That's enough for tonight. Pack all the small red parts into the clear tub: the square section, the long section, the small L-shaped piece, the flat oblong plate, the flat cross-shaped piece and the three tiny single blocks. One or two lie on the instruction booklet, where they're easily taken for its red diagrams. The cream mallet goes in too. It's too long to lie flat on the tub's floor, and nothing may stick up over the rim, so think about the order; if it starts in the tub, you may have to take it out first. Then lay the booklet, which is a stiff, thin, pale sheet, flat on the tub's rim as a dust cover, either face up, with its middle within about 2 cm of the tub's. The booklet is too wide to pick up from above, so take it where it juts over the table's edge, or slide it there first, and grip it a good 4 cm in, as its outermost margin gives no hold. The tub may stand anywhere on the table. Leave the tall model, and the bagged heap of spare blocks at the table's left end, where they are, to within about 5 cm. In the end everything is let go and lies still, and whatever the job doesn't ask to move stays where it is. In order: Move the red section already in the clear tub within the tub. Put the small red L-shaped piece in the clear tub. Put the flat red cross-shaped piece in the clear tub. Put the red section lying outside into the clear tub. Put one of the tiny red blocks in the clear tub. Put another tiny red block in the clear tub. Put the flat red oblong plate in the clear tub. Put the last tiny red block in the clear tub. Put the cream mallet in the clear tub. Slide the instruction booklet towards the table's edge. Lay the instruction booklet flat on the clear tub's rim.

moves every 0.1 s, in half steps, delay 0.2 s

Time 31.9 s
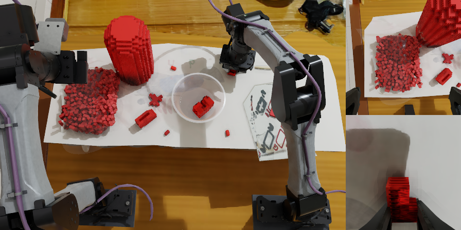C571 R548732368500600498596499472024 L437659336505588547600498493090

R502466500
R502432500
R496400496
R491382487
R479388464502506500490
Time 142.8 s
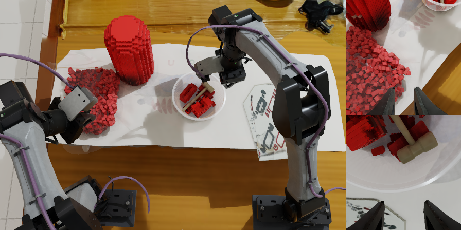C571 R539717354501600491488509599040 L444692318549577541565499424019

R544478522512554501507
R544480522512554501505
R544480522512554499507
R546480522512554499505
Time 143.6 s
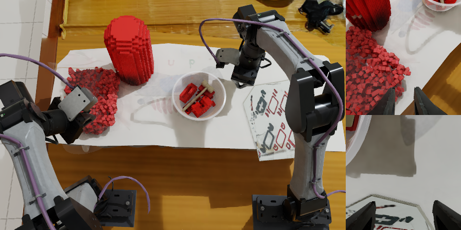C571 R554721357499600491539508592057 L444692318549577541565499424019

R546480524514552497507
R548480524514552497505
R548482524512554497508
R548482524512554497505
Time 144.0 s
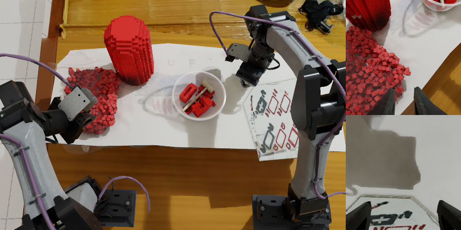C571 R560723359499600492561507579066 L444692318549577541565499424019

R546482522512554495507
R544486520510554495505
R542490518510554495507
R542492516508554495505
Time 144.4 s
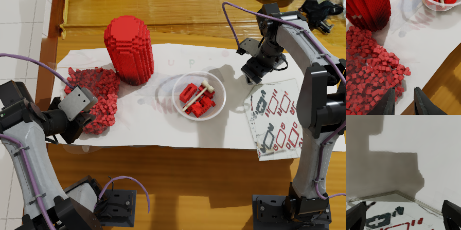C571 R567724361498600494580505560076 L444692318549577541565499424019

R540494517508554495507
R537496515505554494505
R540502517505550494506
R544508516506544495500
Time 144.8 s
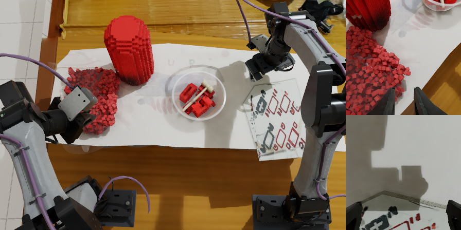C571 R572725362498600496592503538085 L444692318549577541565499424019

R546518518506532495500
R544524516504520496500
R535526513502510496500
R523526508502504496500
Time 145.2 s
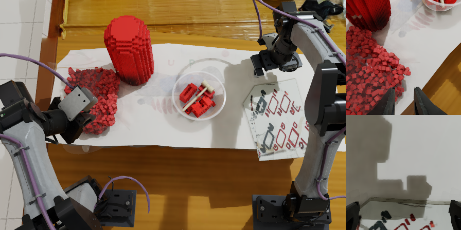C571 R577726364499600497598502519089 L444692318549577541565499424019

R515520507
R511518507
R509518507
R508520505
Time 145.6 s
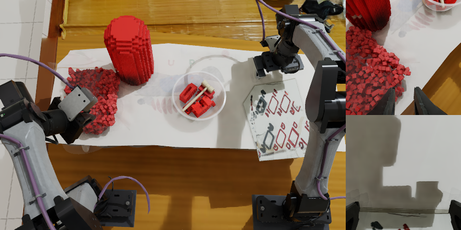C571 R579730364499600497599502517089 L444692318549577541565499424019

R508520505
R508514505
R508508505
R508504505
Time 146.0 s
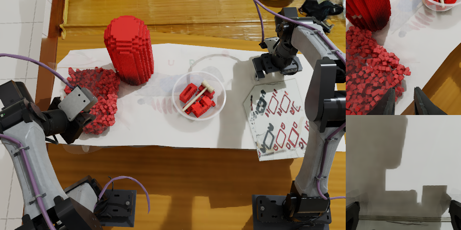C571 R579732364499600497599502517089 L444692318549577541565499424019

R508502503
R508500503
R508500503
R508502503
R508502503
R508500503
R508500503
R508502503
R508500503
R508500503
R508502503
R508500503
R508500503
R508502503
R508500503
R508500503
R508500503
R508500503
R508502503
R508500503
R506500501
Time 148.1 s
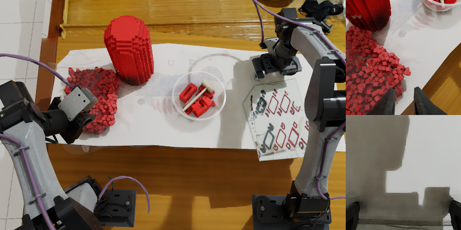C571 R579733365499600497599501517089 L444692318549577541565499424019

R506500501
R504500502
R504500502
R503500490
R502504482
R503502468
R506502457
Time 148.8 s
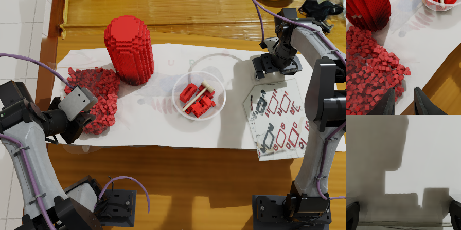C571 R580733365500600499599500517089 L444692318549577541565499424019

R508500449
R509498445
R511500443
R513504443
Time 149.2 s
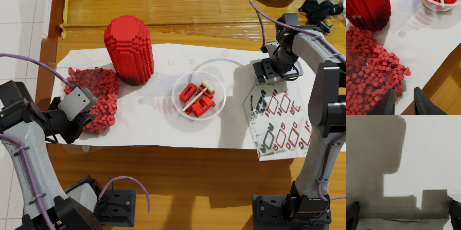C571 R580733362500600501599500517089 L444692318549577541565499424019

R512504457
R510506459
R511502461
R512500455494500501500
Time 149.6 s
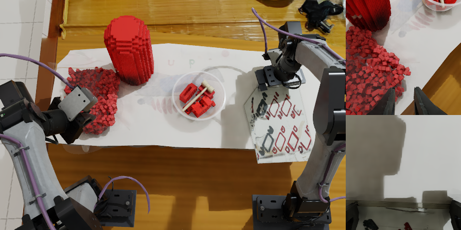C571 R581733355500600501599500516089 L444692318549577541565499424019

R510498459492498499500
R509498461492498499500
R509496463492498499500
R508494459492498501500
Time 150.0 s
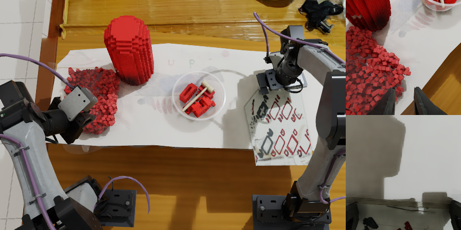C571 R582733352500600502599500516089 L444692318549577541565499424019

R510492459492500501500
R511488461494500501500
R509488469
R506486477
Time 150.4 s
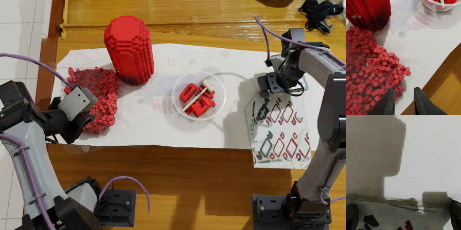C571 R582733349500600501599500516089 L444692318549577541565499424019

R505486484
R505486486
R500500500500500500500
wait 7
R502468504
R503436506
R522402494494522505500
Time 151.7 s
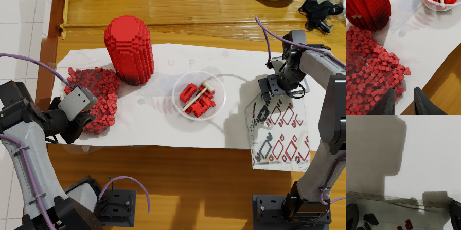C571 R583733348501600500599500516089 L444692318549577541565499424019

R539378483493540507500
R554392457485564511492
R559414435479580514492
R549446421473588516492
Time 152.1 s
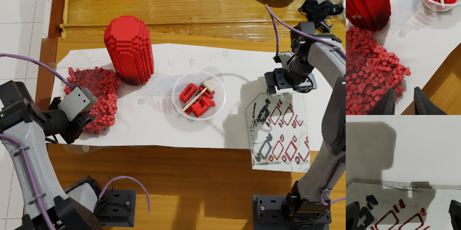C571 R587724347499600496600501505087 L444692318549577541565499424019

R541462420470592519500
R536466427471592517494
R532468427471592517500
R526472427469592515494
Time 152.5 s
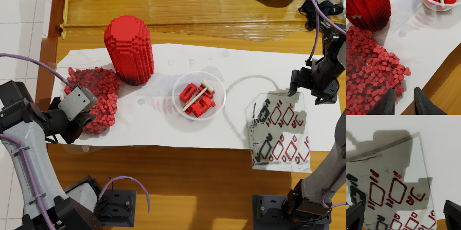C571 R597718336488598485592505461077 L444692318549577541565499424019

R522476426467592517500
R518478426463592517495
R516480426461592517500
R512484427459590518495
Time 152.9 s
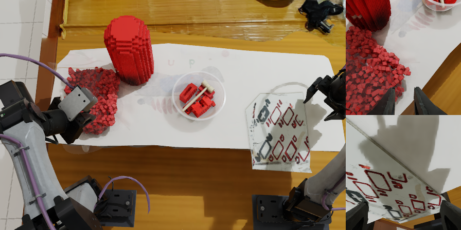C571 R604717326473594479564501423070 L444692318549577541565499424019

R508488427456590520500
R504490429454588522495
R500492432452588524500
R496496434448586529495
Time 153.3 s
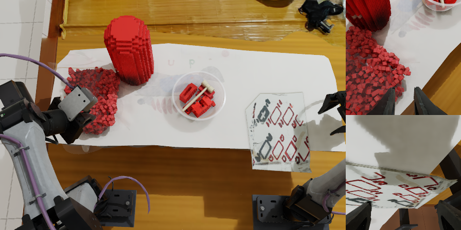C571 R609716316457588480523489403064 L444692318549577541565499424019

R494494436446586531500
R491494441447584533495
R489494443445582535500
R486494449445580537495
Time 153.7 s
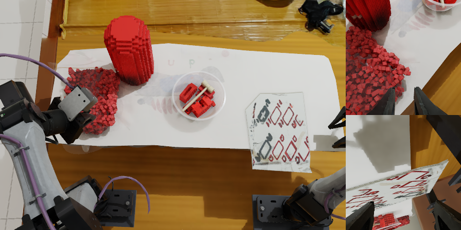C571 R612718308442580484487471405059 L444692318549577541565499424019

R484494455443580541500
R482496459442578545495
R483496463442576547500
R479500470442574553500
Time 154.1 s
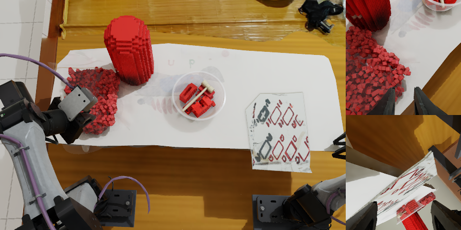C571 R613721299425566496455444431052 L444692318549577541565499424019

R478500476443572557500
R477504484443570563500
R477508492446568567500
R478506500454560566500
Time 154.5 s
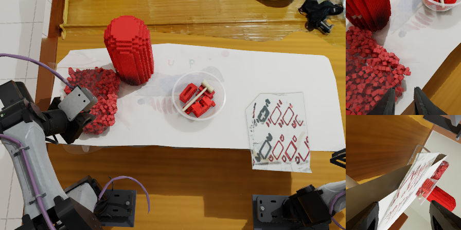C571 R613726294414549512450420466050 L444692318549577541565499424019

R481506508461554564500
R483500514471544557500
R487496517476538550500
R493484515483526538500
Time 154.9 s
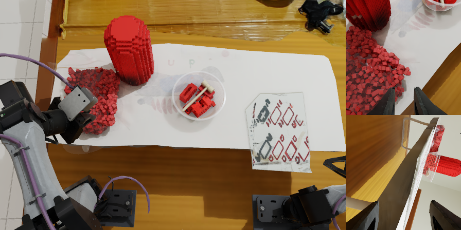C571 R611733293409529531469405496050 L444692318549577541565499424019

R497476512488516525500
R501470508492510519500
R501470506493506517500
R498470504493504517500
